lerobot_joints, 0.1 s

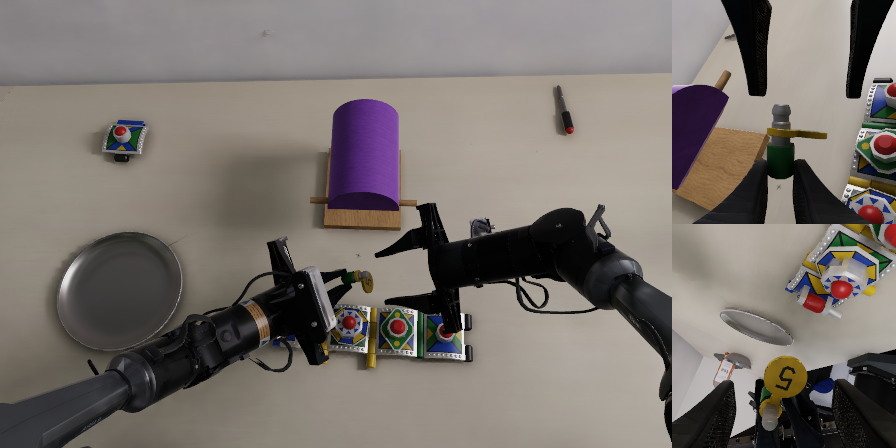R joints 8 95 -49 69 55 37, 265 -54 167, 4 81 -58, -92 -19 -33, 56. L joints -42 86 -30 26 -25 12, 259 17 163, 53 -70 -47, -82 -31 -47, 14. Camera 10 -1 872, 43 3 -90, 1 -100 -3
{"right_j1.pos": 8.0, "right_j2.pos": 94.8, "right_j3.pos": -48.6, "right_j4.pos": 69.5, "right_j5.pos": 55.2, "right_j6.pos": 37.5, "right_grip.pos": 56, "left_j1.pos": -42.1, "left_j2.pos": 85.7, "left_j3.pos": -29.6, "left_j4.pos": 26.2, "left_j5.pos": -24.6, "left_j6.pos": 12.4, "left_grip.pos": 14}

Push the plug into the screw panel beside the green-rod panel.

{"right_j1.pos": 3.0, "right_j2.pos": 91.3, "right_j3.pos": -49.3, "right_j4.pos": 64.5, "right_j5.pos": 60.7, "right_j6.pos": 40.2, "right_grip.pos": 56, "left_j1.pos": -42.1, "left_j2.pos": 85.7, "left_j3.pos": -29.6, "left_j4.pos": 26.2, "left_j5.pos": -24.6, "left_j6.pos": 12.4, "left_grip.pos": 0}
